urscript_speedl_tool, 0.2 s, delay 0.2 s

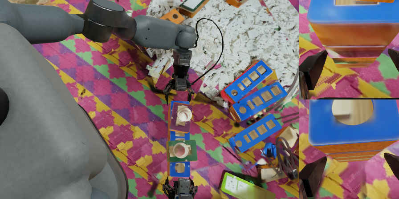R 117 1020 -58, 3 85 53, 100 -1 -5, 86. L 123 1026 249, -4 65 -76, -100 -1 4, 86. Camera 1126, 0 97 26, 100 0 0

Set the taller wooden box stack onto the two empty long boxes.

speedl(in_tool([-0.004, 0.002, -0.109, 0.00, 0.00, -0.01]), a=5) # right
rq_move(39) # right
speedl(in_tool([0.037, 0.003, -0.108, -0.01, -0.02, 0.01]), a=5) # left
rq_move(38) # left
